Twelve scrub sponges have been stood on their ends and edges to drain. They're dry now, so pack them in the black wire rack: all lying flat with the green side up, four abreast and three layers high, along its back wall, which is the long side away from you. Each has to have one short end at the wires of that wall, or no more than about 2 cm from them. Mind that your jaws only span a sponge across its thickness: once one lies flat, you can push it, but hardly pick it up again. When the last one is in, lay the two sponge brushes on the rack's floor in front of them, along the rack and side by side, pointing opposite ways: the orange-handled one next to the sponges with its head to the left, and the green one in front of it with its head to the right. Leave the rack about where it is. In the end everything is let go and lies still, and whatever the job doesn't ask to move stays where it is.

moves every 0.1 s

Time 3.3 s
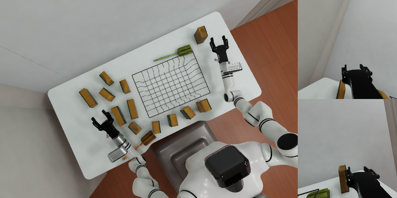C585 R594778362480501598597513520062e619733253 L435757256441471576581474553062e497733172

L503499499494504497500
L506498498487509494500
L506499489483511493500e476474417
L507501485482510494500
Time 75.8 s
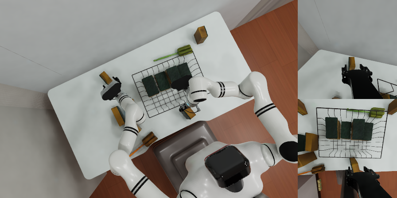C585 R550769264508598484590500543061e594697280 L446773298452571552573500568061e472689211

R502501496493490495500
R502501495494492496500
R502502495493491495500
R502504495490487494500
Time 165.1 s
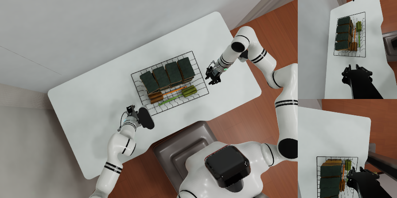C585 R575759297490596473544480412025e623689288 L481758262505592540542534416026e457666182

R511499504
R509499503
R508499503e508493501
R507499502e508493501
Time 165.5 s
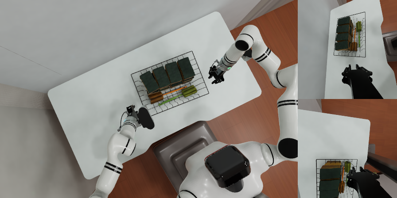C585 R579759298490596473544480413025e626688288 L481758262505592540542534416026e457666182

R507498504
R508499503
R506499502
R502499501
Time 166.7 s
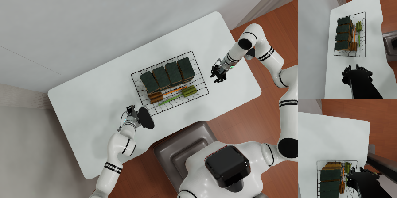C585 R581759299490596473544480412025e627687288 L481758262505592540542534416026e457666182

hold
hold
hold
hold
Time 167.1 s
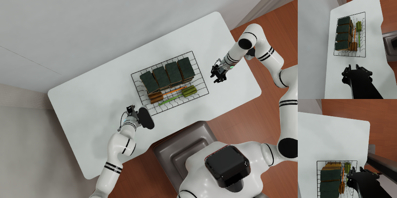C585 R581759299490596473544480412025e627687288 L481758262505592540542534416026e457666182

done
